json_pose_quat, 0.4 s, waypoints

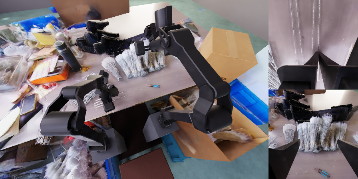R 350 -198 295, 79 -3 -62, -2 -100 2, 86. L 242 113 12, -1 1 -100, -100 -9 1, 0. Camera -72 29 621, 49 -17 -85, -33 -95 -1
{"right": {"position": [0.350, -0.198, 0.295], "rotation": [0.013, 0.899, -0.006, 0.438], "gripper": 0.086}, "left": {"position": [0.242, 0.113, 0.012], "rotation": [0.000, 0.739, -0.674, -0.005], "gripper": 0.000}}

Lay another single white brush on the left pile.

{"right": {"rotation": [0.014, 0.899, -0.006, 0.439]}, "left": {"position": [0.241, 0.113, 0.012], "rotation": [0.001, 0.742, -0.671, -0.006]}}
